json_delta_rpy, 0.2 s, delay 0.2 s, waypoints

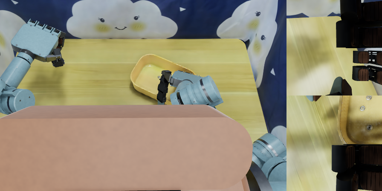R 385 -136 59, -53 29 -80, -50 66 57, 142, tips -77 -43 123, -125 -203 93, -99 -215 89, -14 -81 61, 5 -92 53. L 508 272 167, 2 16 -99, 100 9 4, 18, tips -72 83 100, -69 107 104, -47 120 105, -12 82 60, 8 91 52. Camera 8 -14 846, 44 -2 -90, -1 -100 1

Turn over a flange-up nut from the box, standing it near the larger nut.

{"right": {"position": {"x": 0.3, "y": 0.8, "z": -1.6}, "rotation": {"roll": 0.1, "pitch": -0.1, "yaw": -0.2}, "grip": 1.00, "thumb": {"thumb_x": 0.2, "thumb_y": -0.1, "thumb_z": 0.0}, "index": {"index_x": 0.6, "index_y": 0.9, "index_z": 1.0}, "middle": {"middle_x": 0.2, "middle_y": 0.3, "middle_z": 0.4}, "ring": {"ring_x": 0.0, "ring_y": -0.1, "ring_z": 0.3}, "little": {"little_x": 0.0, "little_y": -0.1, "little_z": 0.2}}, "left": {"position": {"x": 0.3, "y": -0.5, "z": 0.3}, "rotation": {"roll": -0.3, "pitch": 0.1, "yaw": 0.0}, "grip": 0.13, "thumb": {"thumb_x": 0.5, "thumb_y": 0.1, "thumb_z": -0.3}, "index": {"index_x": 0.1, "index_y": -0.2, "index_z": -0.1}, "middle": {"middle_x": 0.6, "middle_y": -1.7, "middle_z": -0.9}, "ring": {"ring_x": 0.0, "ring_y": 0.3, "ring_z": 0.8}, "little": {"little_x": 0.0, "little_y": 0.2, "little_z": 0.6}}}
